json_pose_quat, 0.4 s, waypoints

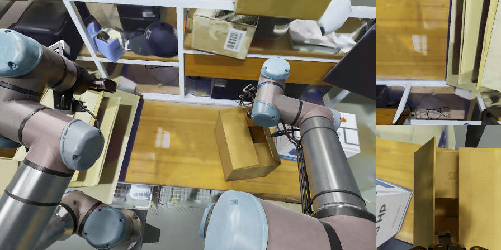R 444 -274 348, 4 -17 -98, -20 96 -18, 0. L 370 303 584, 48 -2 -88, 0 100 -2, 87. Camera -17 3 1090, 49 3 -87, 8 -100 1
{"right": {"position": [0.444, -0.274, 0.348], "rotation": [0.011, -0.100, 0.991, -0.088], "gripper": 0.000}, "left": {"position": [0.370, 0.303, 0.584], "rotation": [0.249, 0.000, 0.969, -0.008], "gripper": 0.087}}

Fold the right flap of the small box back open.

{"right": {"position": [0.446, -0.274, 0.342], "rotation": [0.007, -0.103, 0.991, -0.090]}}
